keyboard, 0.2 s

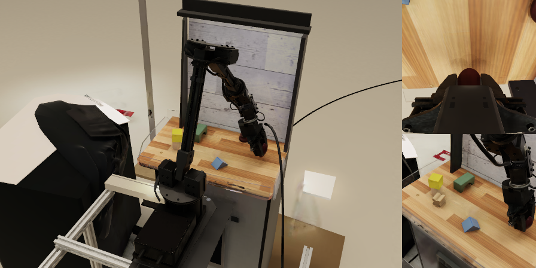R 171 679 885, 34 93 -14, 42 -2 91, 31. Camera 723, 0 58 81, 100 0 0

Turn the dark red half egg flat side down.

> d1 f1 w2 k5 l16 x11
